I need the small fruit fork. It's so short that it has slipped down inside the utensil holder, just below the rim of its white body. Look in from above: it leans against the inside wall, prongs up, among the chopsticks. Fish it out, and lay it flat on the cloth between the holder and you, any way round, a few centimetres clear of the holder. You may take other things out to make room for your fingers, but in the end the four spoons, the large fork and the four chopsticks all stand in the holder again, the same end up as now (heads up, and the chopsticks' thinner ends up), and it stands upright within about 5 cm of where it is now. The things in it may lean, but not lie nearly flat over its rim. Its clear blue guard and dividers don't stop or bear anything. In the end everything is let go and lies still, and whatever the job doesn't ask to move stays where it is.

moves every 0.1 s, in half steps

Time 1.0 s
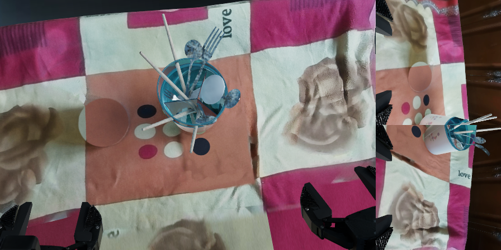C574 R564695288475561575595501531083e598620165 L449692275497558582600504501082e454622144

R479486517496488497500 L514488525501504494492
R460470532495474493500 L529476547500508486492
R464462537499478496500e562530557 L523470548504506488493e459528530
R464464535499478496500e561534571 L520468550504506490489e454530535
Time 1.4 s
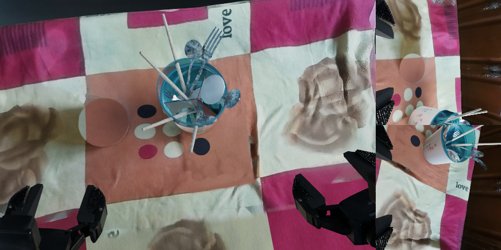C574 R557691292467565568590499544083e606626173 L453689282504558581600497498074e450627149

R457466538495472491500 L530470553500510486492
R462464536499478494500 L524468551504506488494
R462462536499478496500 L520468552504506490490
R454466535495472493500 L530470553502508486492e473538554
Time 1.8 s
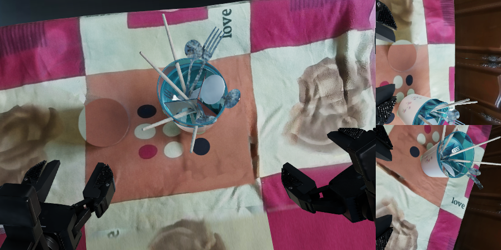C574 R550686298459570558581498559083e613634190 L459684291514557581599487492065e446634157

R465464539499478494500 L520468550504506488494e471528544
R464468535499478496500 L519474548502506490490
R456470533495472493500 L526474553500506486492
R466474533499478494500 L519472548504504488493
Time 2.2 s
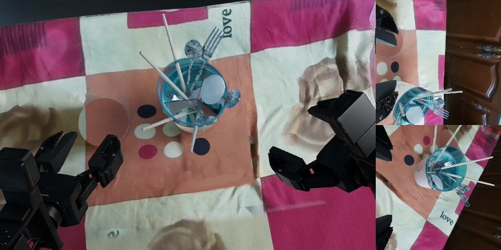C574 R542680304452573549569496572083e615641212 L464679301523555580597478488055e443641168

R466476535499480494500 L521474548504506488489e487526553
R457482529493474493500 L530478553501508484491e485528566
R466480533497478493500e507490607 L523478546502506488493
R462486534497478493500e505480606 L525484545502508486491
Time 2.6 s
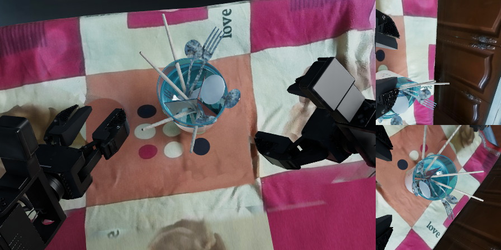C574 R533676309448577538556497583083e616641234 L470675309532552580593469483045e442646178

R453490537495474491500 L535490546501510482493
R462488532497480493500 L524490538502508486495
R463494526497480493500 L525494532502508486494e486506536
R460502524495478493500 L528500529501508484495e484504534
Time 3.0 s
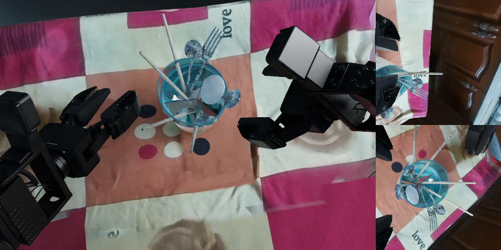C574 R524675314446580527542498591083e614636252 L475674316542547578588458477037e441648187

R461500526497480493500 L526500528501508484500
R479502515497488495500 L513500518501504492500
R484502512496490497500e501470541 L512500516501502494495
R482502513496490497500e501468543 L516500515501504492495
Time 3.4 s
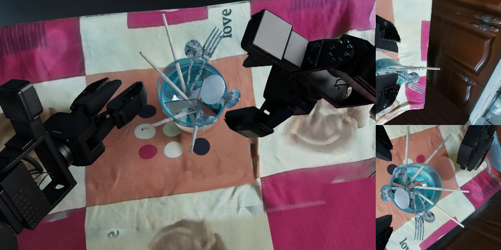C574 R519675317446582519532500595083e613631263 L479674320548544576584452474033e440649191

R487500520501490496500 L514500514502504490500e487498516
R488500512501492496500 L510500512501504492500e484498514
R489502508499494496500 L509504509
R487500508498494498500 L509500509499502496500
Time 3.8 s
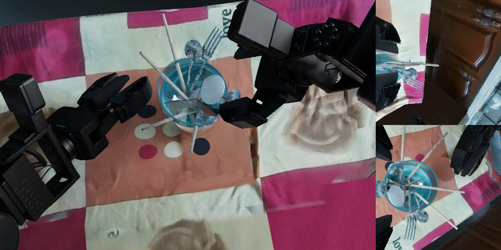C574 R516675319446583515527499596083e611626269 L481675322552541575581449472030e438649193

R489500508498494498500 L509500509499502494500
R489500508498492498500 L509500509501504494500
R491500507e501478520 L507500507
R497502506e504484513 L501498504
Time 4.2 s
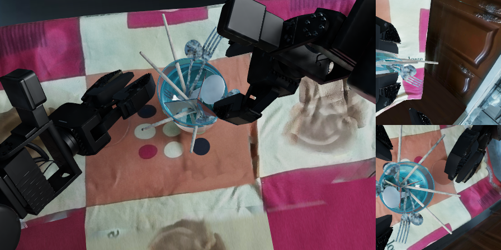C574 R513675320446584512522500597083e610624272 L483675323555539574579446471030e438649195

R503502507 Le489496502
hold
hold
hold
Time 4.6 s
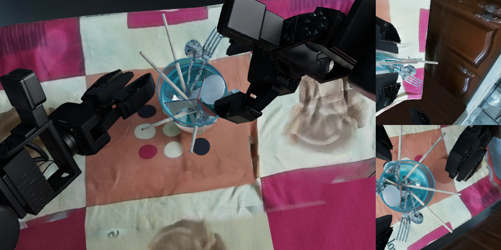C574 R514675320447584512522500597083e611623273 L482675323555539574579446470030e438649196

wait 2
L510508516500498500493
L518512527500498500493
L522510526498500498495
L514504516
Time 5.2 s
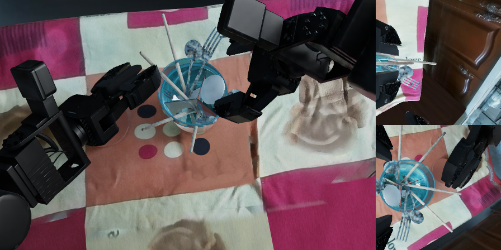C574 R514675320447584512523500597083e611623273 L485677327554539574579446471024e439650199

L510506514500500500493
L510508512500500500493e494498513
L512504512500500500495e492498513
L508506511
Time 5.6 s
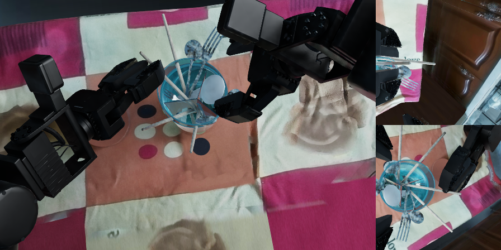C574 R514675320447584512523500597083e611623273 L487678330554540574579446472018e439650202

L510504512
L508504511
L510504512
L505502507500500498481
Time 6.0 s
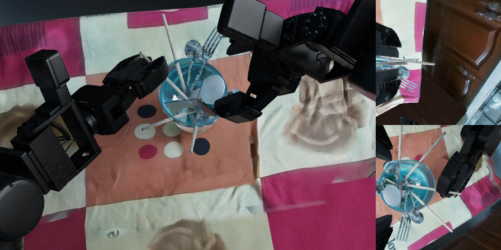C574 R514675321447584512523500597083e611623273 L488679332554540574579446471015e439651204

L504500503500500498481
L502498500500500500488
Le492498501
hold
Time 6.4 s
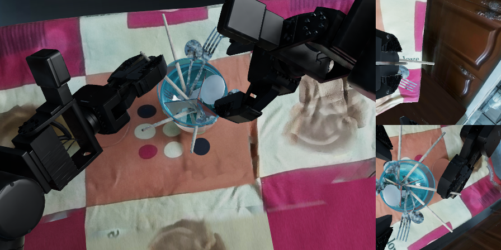C574 R514675321447584512523500597083e611623273 L489679332554540574579445472004e439650204

hold
hold
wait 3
L487480506
L476460512
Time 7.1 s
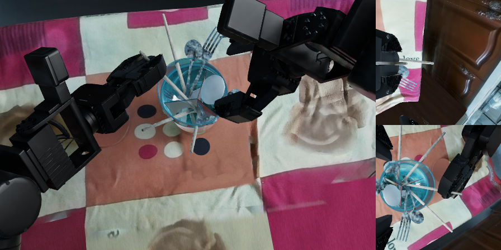C574 R514675321447584512523500597083e611623273 L488677332555540574579445472004e438650205

L467446519
L467444519
L467446517
L467444517
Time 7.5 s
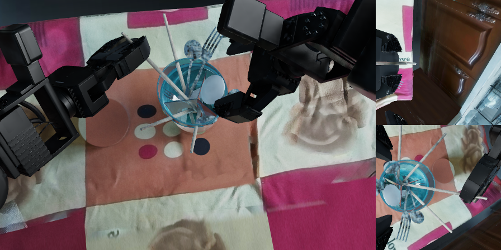C574 R514675321447584512523500597083e611623273 L482668335555540574579445472004e435649209

L467444517
L465440519
L458430522
L451422525
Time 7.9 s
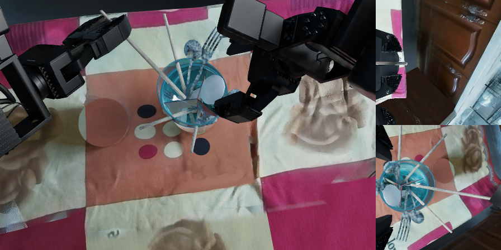C574 R514675321447584512523500597083e611623273 L475655339555540574579445471004e431646216

L445422513504500501496
L441426501506502503496
L444454473511506510496
L451474452516510513496e438474435
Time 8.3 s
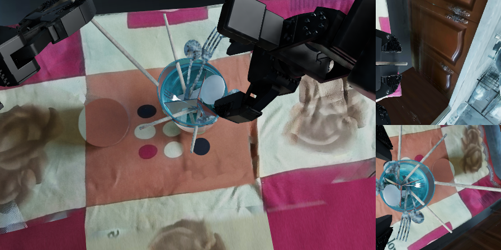C574 R514675321447584512523500597083e611623273 L464642337556537574579450465004e423642217

L459496441516510513496e444474418
L460502437514510514496
L460502435514512514496
L461500441512510512496
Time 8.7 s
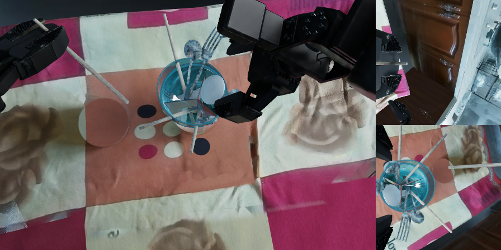C574 R514675321447584512523500597083e611623273 L457640325560533573579462453004e414636202

L474504461507504509496
L481502469505504507496
L483498467507506505496
L481502469507504507496
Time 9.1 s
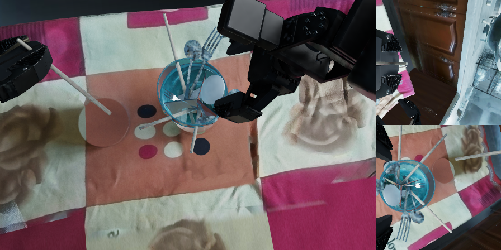C574 R514675321447584512523500597083e611623273 L452639318561532573579468448004e412633193

L484504473503504505496
L487500480503504505496
L488500484
L492500485504502503496
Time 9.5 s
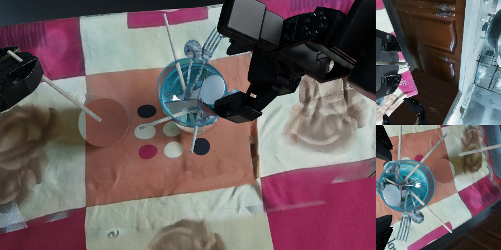C574 R514675321447584512523500597083e611623273 L450639314562531572579471445004e411631188

L492500485504502503496
L492502485502502502496
L492500487502502502496
L495500491
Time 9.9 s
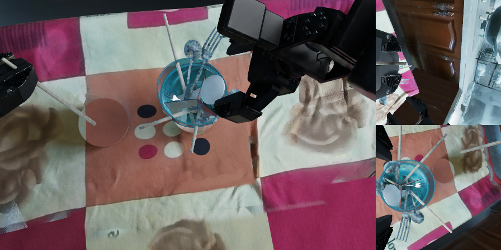C574 R514675321447584512523500597083e610623273 L449639312562531572578473444004e411630185

L499502496
hold
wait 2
R473506506499500496500
R443512511498498489500
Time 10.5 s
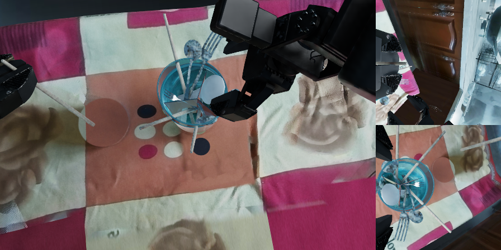C574 R510676321449585512523500597083e607623275 L449639312562531572578474444004e411630185

R425512510498496489500
R452508508499498492500
R454510509497498491500
R441514513498500488500
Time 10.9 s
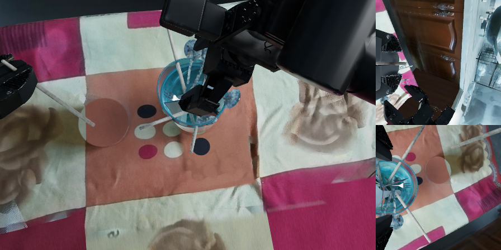C574 R499678324455589510521500598083e592622282 L449639312562531572578474444004e411630185

R427512511498498488500
R452510506497498491500e445472530
R458518509498498489500e447466526
R450528518500500488500
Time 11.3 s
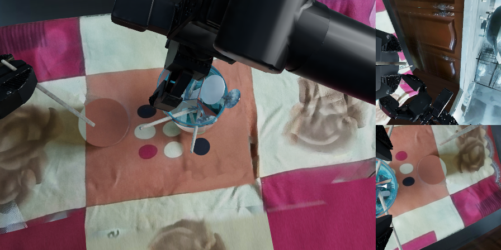C574 R487681325461592508520500598083e577618288 L449639312562531572578474444004e411630185

R438532510498498488500
R466552507496498487500
R487566504498500489500
R502558500497502491500
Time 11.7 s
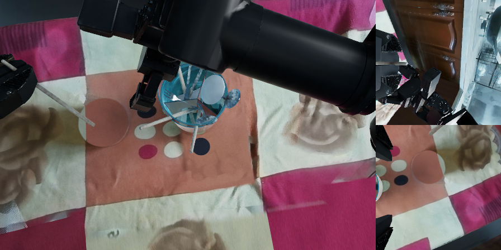C574 R481691327468595506519500598083e566616289 L449639312562531572578474444004e412630185

R509552491497500493500e494496501
R519554493499500494500e502494502
R536538500501500492500
R541518495499500494500
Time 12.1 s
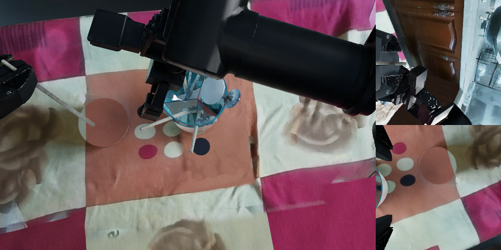C574 R486700326472596506520500598083e567615289 L449639312562531572578474444004e412630185

R538506490
R538504488499498496500
R538504488
R536502488499500496500
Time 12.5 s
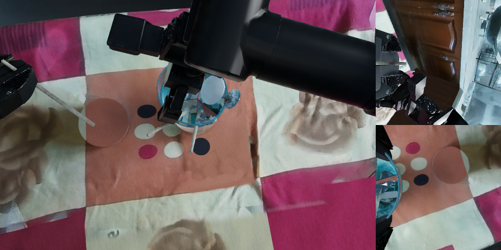C574 R494700324475597505519500598083e573616289 L449639312562531572578474444004e412630185

R541504486e531488507
R534502487498498498500e531484507
R525500498
R507494497500500498484
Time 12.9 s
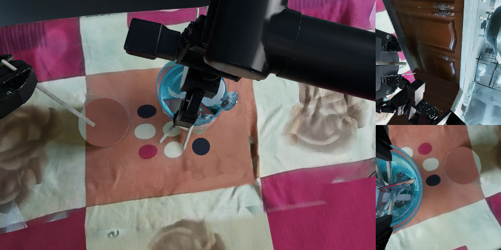C574 R500701323477597504519500598082e578614290 L449639312562531572578474444004e412630185

R501488496500500500484
R492484499500500502470e503484509
R490484498501500504476e505482509
R491484507503502505468
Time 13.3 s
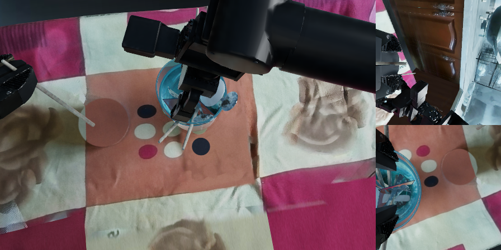C574 R499698323475597505520500598053e579612291 L449639312562531572578474444004e412630185

R492486501502502502477
R487484496501500504468
R485484493499500504477
R491490494500500502485e501486506
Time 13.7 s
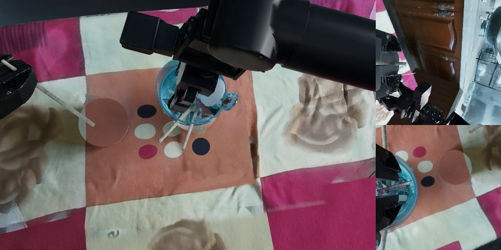C574 R498695323474596506521500598023e579612291 L449639312562531572578474444004e412630185

R494496499500500502494e501486506
R501500504
hold
hold
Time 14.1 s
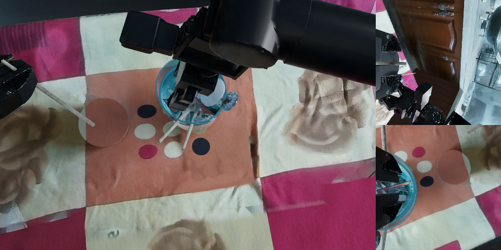C574 R497695323473596506521500598018e579610292 L449639312562531572578474444004e412630185

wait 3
R500516498500498498500
R502530500499498496500
R504536499499500494500
R506532501
